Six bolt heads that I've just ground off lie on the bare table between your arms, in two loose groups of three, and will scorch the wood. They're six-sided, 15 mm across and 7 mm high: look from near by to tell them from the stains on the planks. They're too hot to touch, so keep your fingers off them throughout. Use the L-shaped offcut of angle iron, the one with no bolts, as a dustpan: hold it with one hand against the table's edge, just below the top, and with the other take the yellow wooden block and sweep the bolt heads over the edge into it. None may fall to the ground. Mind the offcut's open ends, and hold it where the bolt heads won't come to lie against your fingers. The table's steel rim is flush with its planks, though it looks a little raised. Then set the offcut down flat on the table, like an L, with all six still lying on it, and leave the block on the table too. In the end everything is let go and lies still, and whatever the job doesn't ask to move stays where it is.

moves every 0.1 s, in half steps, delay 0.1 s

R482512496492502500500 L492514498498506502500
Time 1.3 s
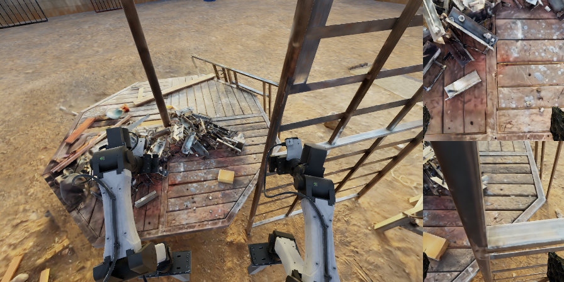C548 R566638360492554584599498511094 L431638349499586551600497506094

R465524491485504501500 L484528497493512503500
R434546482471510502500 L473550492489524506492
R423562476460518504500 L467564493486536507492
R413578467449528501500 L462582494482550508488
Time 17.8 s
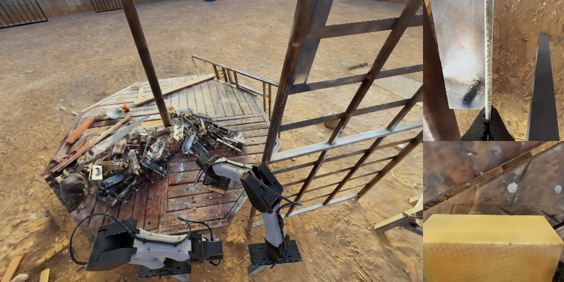C548 R506710365513598516594493467085 L475718296490595529508530405003

R498472512513502505490 L528488524515498487498
R496474509511500504490 L524490521513498488498
R497486505507500504490 L519490516510498490498
L514492511508498493498
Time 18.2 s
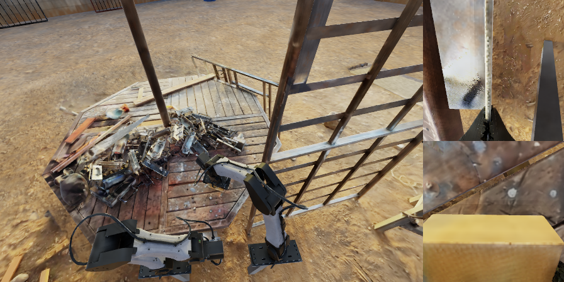C548 R505706366511597521594497465085 L477718298493594533509533406003

L509494506503498495498
L506496501
L506496499
L504496499
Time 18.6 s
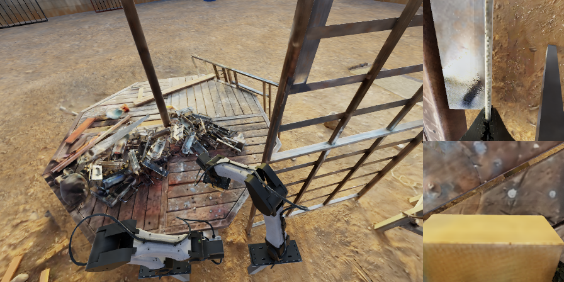C548 R505706366511597522594497465085 L477717300494593535510535407003

L504498499
L502498498
L502498498
hold
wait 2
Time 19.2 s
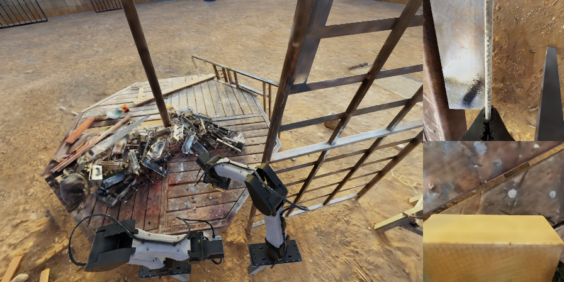C548 R505706366511597522594497465085 L478717300495593535511535407003

R498510491 L502498498
R496518481 L504498499
R492526470496500501490 L504498499
R487526465 L502500500
R482516461495502505490 L500502500
R477508454494502507490 L500504500500498502498
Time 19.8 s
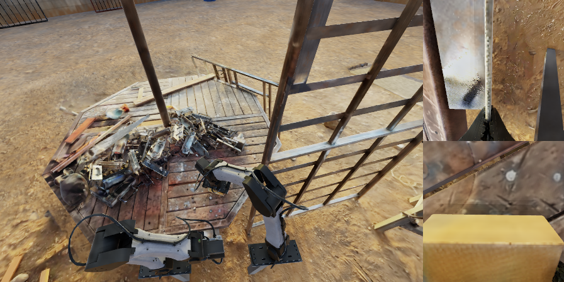C548 R505710361512597520594495466085 L479717300496593535512535407003

R472500447492502507490
R473498437490502508490
R472500431486502507490
R477500426484504507490
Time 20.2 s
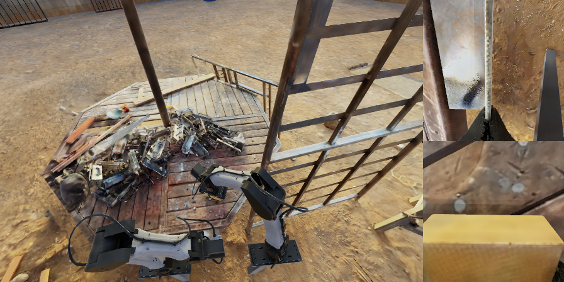C548 R500711355511597520594497467085 L479717300496593535513535407003

R479500426484504507490
R484500421482504506490
R485500419480504506490 L502500500
R485500419481504504490 L502500502
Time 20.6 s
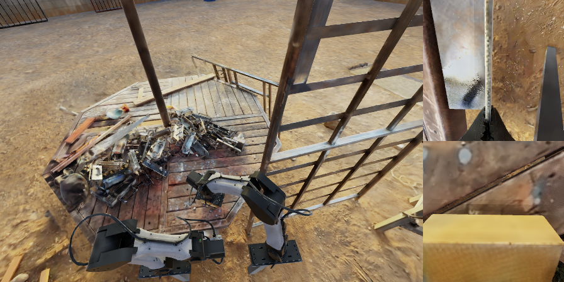C548 R496712346507598518595499468085 L478717300494593535512536407003

R483500419479492504490 L501500504
R483500419479480502490 L501500506
R485500419478462499490 L499500504
R484500421478444497490
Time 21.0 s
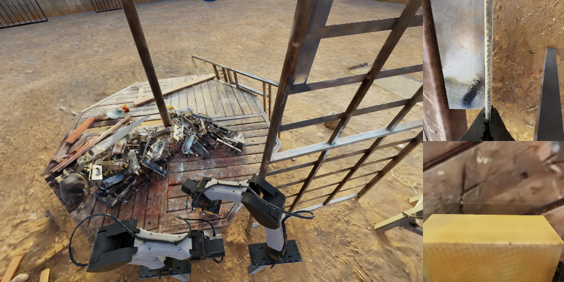C548 R491712336504599514596500473085 L478717300494593535513535407003

R490502422478436497490
R495500425480432496490
R504500431482448496490
R507498438486464497490
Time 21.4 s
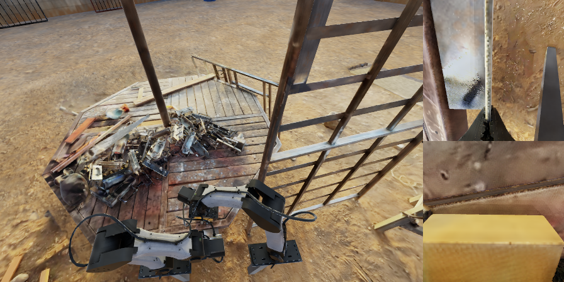C548 R487712328502599511600498500085 L478717300494594535513535407003

R512498445486478497490
R511498449488486499490
R510498461488492499490 L500500498
R508498471488494499490 L501500494
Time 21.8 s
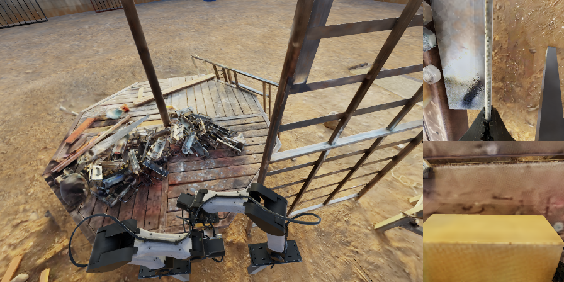C548 R488712323502600509599497510085 L478717301494594535512535407003

R504498480490496500490 L501500494
R506498483490496500490 L501500494
R506498483490496500490 L501500496
R506498483490496500490 L501500496
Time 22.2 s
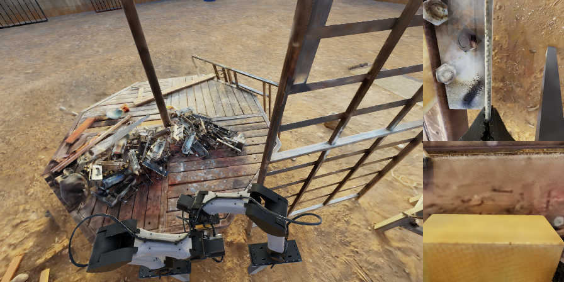C548 R488712321502600509599497511085 L478717301494594535512535407003

R505498485492498500490 L501500496
R506496489494498499490 L501500496
R506498493 L501500496
R505500495
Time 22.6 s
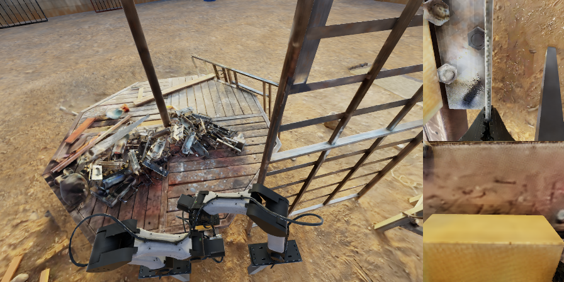C548 R488712319501600505599499512085 L478717300494594535512535407003

R504500499
hold
hold
hold
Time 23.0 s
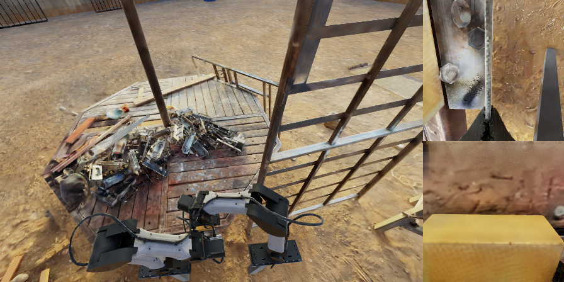C548 R489712319502600504599498513085 L479717300495594535513535407003

hold
hold
hold
R495484513502494500490
R493470525503486503490
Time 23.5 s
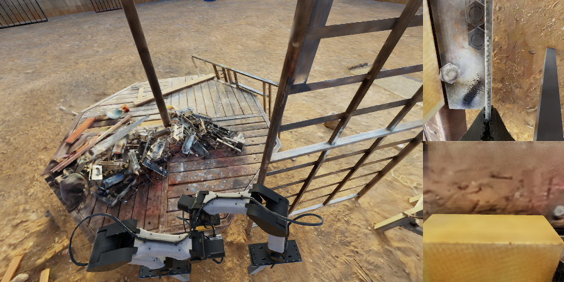C548 R489712319502600504599498513085 L479717300495594535513535407003

R474462544507478504490
R451456565510472508490
R426466587514466509490
R416486597515460505490
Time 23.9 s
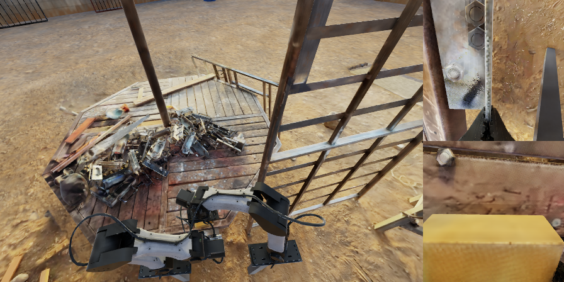C548 R485706323498600506597500524085 L479717300495594535513535407003

R413510602516456499490
R412518606519454498490
R411512610520452500490
R406508613520452502490
